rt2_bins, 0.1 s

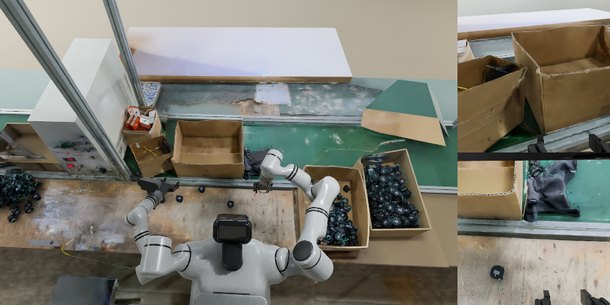R 351 -131 201, 9 0 -100, 6 -100 0, 46. L 421 328 111, 77 -21 -60, -28 -96 -2, 66. Camera -152 6 1323, 53 2 -85, 3 -100 0

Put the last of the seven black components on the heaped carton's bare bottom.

0 127 139 123 128 129 126 69 128 128 128 128 128 128 0
